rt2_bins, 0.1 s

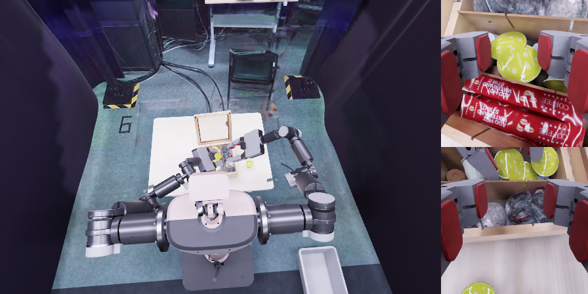R 500 -122 120, 13 62 -78, 99 -4 13, 69. L 504 -42 71, 45 -40 -80, -89 -31 -34, 56. Camera -159 -17 1466, 47 -3 -88, -7 -100 0

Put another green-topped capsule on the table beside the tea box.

0 128 128 128 128 128 128 86 127 128 127 128 128 128 122
